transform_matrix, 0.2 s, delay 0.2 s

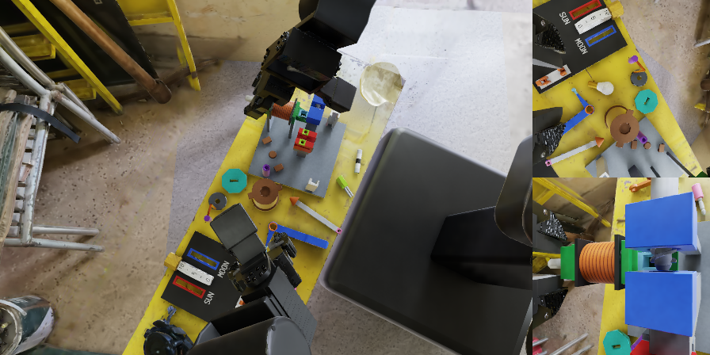R 479 -12 156, 37 5 -93, -14 99 0, 25. L 327 275 210, 23 -17 -96, -51 -86 3, 46. Camera 314 268 913, 9 -18 -98, -90 -44 0
right matrix: -0.917 -0.142 0.372 0.479 -0.134 0.990 0.049 -0.012 -0.375 -0.005 -0.927 0.156; gripper: 0.025
left matrix: 0.828 -0.512 0.228 0.327 -0.483 -0.858 -0.173 0.275 0.284 0.033 -0.958 0.210; gripper: 0.046

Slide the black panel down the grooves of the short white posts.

right matrix: -0.924 -0.080 0.374 0.459 -0.066 0.997 0.049 -0.032 -0.377 0.021 -0.926 0.194; gripper: 0.026
left matrix: 0.915 -0.350 0.200 0.354 -0.335 -0.936 -0.108 0.311 0.225 0.032 -0.974 0.160
